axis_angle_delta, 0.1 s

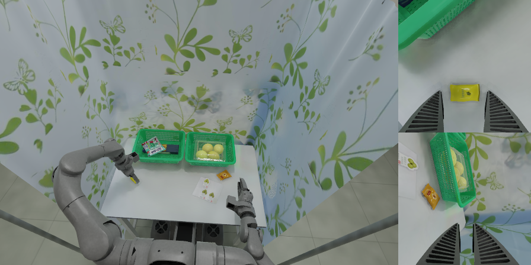R 440 -305 194, 93 -2 -37, 36 -18 91, 25. L 505 370 31, 7 -5 -100, -62 -79 0, 82. Camera -103 -61 1245, 65 1 -76, 6 -100 3

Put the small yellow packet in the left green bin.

right rotation: -0.63 0.77 -0.13 0.1; gripper: 2.6
left position: 0.1 -0.1 -0.5; rotation: -0.20 -0.95 -0.23 0.1; gripper: 8.2
